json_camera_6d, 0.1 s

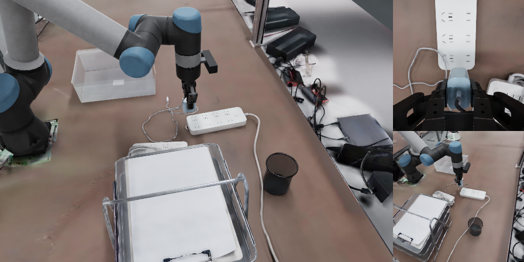R -25 -99 988, 0 70 72, 26 69 -67, 26. Camera 776, 0 -69 -72
{"arm": {"position": [-0.025, -0.099, 0.988], "rotation": [0.966, -0.184, 0.184, 0.260, 0.692, -0.674], "gripper": 0.026}}

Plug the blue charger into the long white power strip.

{"arm": {"position": [-0.009, -0.100, 1.014], "rotation": [0.963, -0.189, 0.192, 0.269, 0.693, -0.668], "gripper": 0.000}}
